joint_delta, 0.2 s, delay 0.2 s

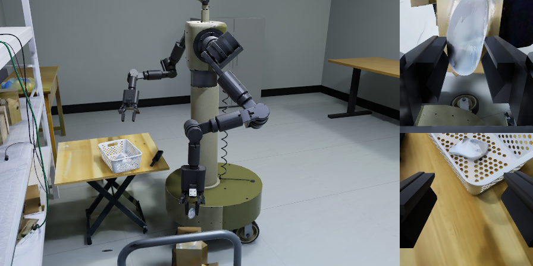R joints -68 56 65 -84 80 73 -69, 497 -187 194, 12 70 -71, 98 -18 -1, 51. L joints -49 -56 72 -111 -40 75 -81, 211 646 51, 4 -4 -100, 99 -11 4, 27. Torso joints 67. Base. Camera 355 1885 848, -13 -93 -34, -99 14 0

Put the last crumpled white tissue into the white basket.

R500500500500500500500499 L390502661426599579560488 B500500500
